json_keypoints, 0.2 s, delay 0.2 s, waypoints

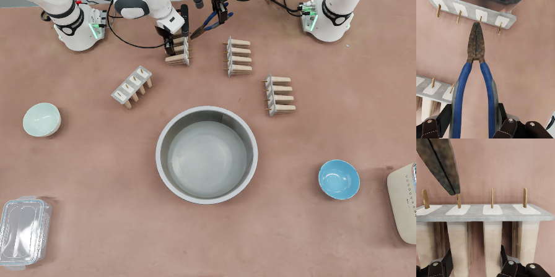R 77 -132 30, -1 6 -100, 100 5 0, 61. L 18 63 136, -2 6 -100, -95 -31 0, 65. Camera 830 29 1042, -32 -2 -95, 2 100 -3
{"right": {"points": [77.7, -138.8, 150.1, 36.4, -133.6, 30.5, 117.1, -129.5, 30.1]}, "left": {"points": [20.5, 55.9, 255.5, -22.7, 50.2, 135.8, 58.2, 76.8, 135.6]}}

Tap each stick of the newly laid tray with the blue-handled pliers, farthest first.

{"right": {"points": [75.8, -138.9, 146.2, 53.5, -132.8, 26.7, 94.3, -131.1, 26.1]}, "left": {"points": [26.6, 41.3, 247.4, -11.6, 37.6, 127.9, 58.5, 61.1, 127.6]}}
